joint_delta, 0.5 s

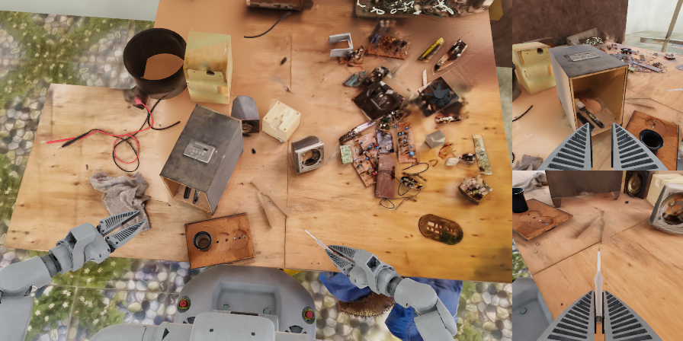R joints -112 -56 24 -115 28 -2 37, 312 -254 52, 46 61 -64, 80 -60 1, 9. L joints 114 33 -50 -125 -36 8 -58, 320 316 222, 63 -63 -45, -71 -71 0, 25. Camera 31 -29 1407, 36 2 -93, 8 -100 1

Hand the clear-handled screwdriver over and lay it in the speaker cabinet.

R514438510457511475550491 L492571564516523456491499
